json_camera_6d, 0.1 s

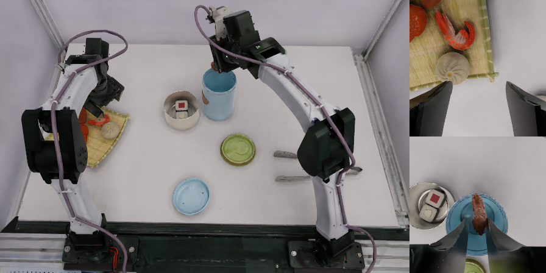R 43 -216 957, -38 -27 88, 87 -43 24, 18. L -305 -100 1022, -29 18 94, 57 -76 32, 64. Camera 945, 0 -50 -87
{"right": {"position": [0.043, -0.216, 0.957], "rotation": [-0.319, -0.860, -0.399, 0.868, -0.434, 0.242], "gripper": 0.018}, "left": {"position": [-0.305, -0.100, 1.022], "rotation": [-0.768, -0.628, -0.123, 0.569, -0.758, 0.319], "gripper": 0.064}}

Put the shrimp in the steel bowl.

{"right": {"position": [0.044, -0.214, 0.956], "rotation": [-0.316, -0.862, -0.397, 0.867, -0.432, 0.247], "gripper": 0.011}, "left": {"position": [-0.326, -0.094, 1.021], "rotation": [-0.827, -0.539, -0.158, 0.433, -0.791, 0.433], "gripper": 0.064}}
